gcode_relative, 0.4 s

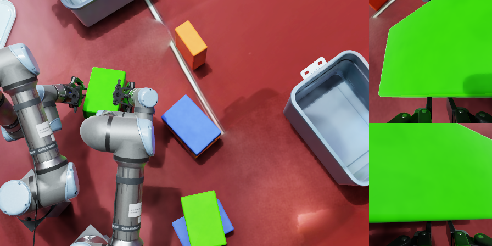R 529 232 108, -13 43 -89, 82 56 16, 24. L 435 373 115, 49 -19 -85, -77 -54 -33, 24. Camera 329 -302 2411, 13 11 -99, 67 -74 0

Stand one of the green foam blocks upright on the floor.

T1 G91 G1 X-58.8 Y-5.9 Z22.0 A-11.4 B15.2 C3.2 S23.6
T2 G91 G1 X-68.7 Y-13.8 Z23.0 A-11.5 B15.0 C3.0 S24.2
